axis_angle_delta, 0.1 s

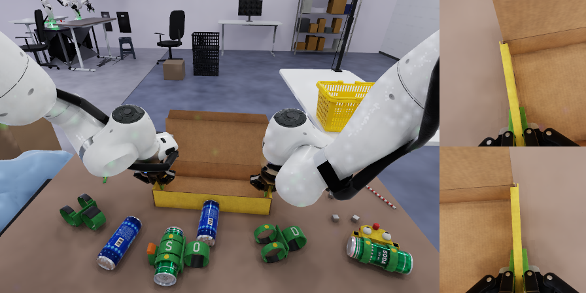R 490 -150 36, 34 -2 -94, -5 -100 0, 10. L 508 210 36, 34 -3 -94, -7 -100 0, 10. Camera -113 2 595, 84 1 -54, 2 -100 1

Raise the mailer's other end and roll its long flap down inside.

right position: 0.0 -0.3 -0.3; rotation: -0.44 0.81 -0.38 0.4; gripper: 0.0
left position: 0.0 0.3 -0.3; rotation: 0.71 0.66 0.26 0.1; gripper: 0.0
